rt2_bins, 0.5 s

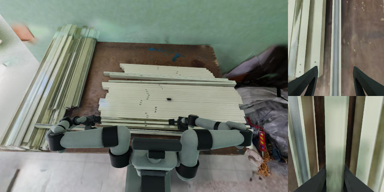R 286 -215 51, 0 14 -99, 100 0 0, 18. L 245 381 120, 0 -59 -81, -100 0 1, 51. Camera -149 43 1185, 53 2 -85, 4 -100 0

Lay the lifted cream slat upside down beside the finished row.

0 129 127 117 128 128 130 255 128 128 128 128 128 128 112
